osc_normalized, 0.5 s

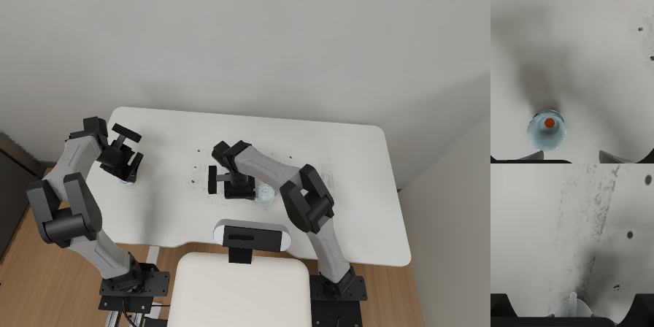R 301 -54 64, -3 -4 -100, 100 6 -3, 43. L 329 384 107, 27 -18 -95, -46 -88 4, 66. Camera -95 -11 954, 50 -1 -87, 2 -100 3

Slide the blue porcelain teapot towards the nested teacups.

[-0.006, -0.114, 0.283, -0.015, -0.003, 0.001, -0.15, -0.030, -0.362, 0.010, -0.045, -0.082, -0.236, -0.83]
